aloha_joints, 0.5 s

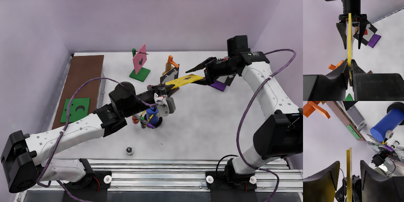R joints 4 92 87 -53 -46 68, 347 -135 269, 33 74 -58, -62 -30 -73, 38. L joints -53 73 52 22 13 46, 255 -53 317, 41 -91 2, -63 -30 -72, 5. Camera -133 7 827, 54 2 -84, 1 -100 -3
[-0.928, 1.272, 0.915, 0.378, 0.225, 0.803, 0.06, 0.065, 1.598, 1.523, -0.920, -0.803, 1.195, 0.44]

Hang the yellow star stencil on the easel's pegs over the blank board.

[-0.928, 1.272, 0.915, 0.378, 0.225, 0.805, 0.00, 0.066, 1.611, 1.526, -0.905, -0.799, 1.205, 0.00]
